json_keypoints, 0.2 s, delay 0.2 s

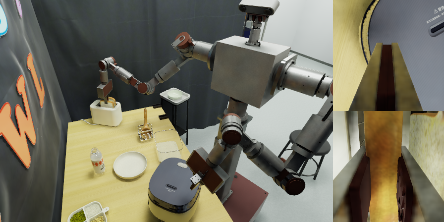R 378 -851 201, 5 -7 -100, -83 -56 0, 13. L 525 126 296, 23 -26 -94, -9 -97 24, 0. Base. Camera 950 413 1010, -57 -60 -56, -72 69 0
{"right": {"points": [372.5, -843.0, 320.4, 391.8, -842.0, 200.9, 364.9, -860.3, 200.8]}, "left": {"points": [496.6, 156.8, 408.3, 523.7, 116.3, 298.2, 525.5, 135.6, 293.3]}, "base": [0.0, 0.0, 0.000]}

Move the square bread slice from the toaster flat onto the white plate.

{"right": {"points": [372.9, -843.8, 342.2, 391.4, -843.2, 222.6, 365.9, -860.6, 222.6]}, "left": {"points": [496.8, 156.9, 408.3, 524.0, 116.4, 298.2, 525.8, 135.7, 293.4]}}
